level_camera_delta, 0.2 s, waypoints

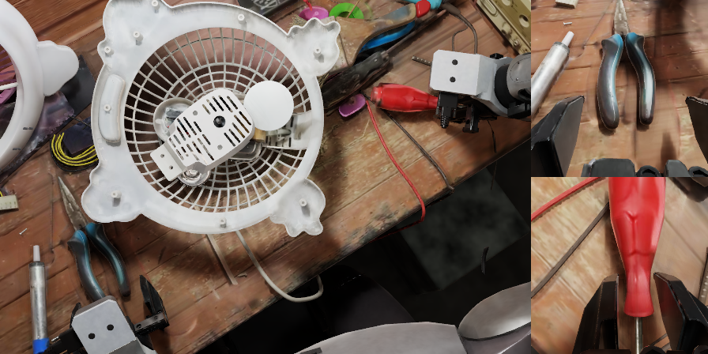R 221 758 272, -42 90 13, 15 -7 99, 24. L -176 742 34, -34 57 75, 92 3 39, 71. Camera 782, 0 97 23, 100 0 0

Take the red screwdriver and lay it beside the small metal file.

R503507498500500499482 L500505500501496498501
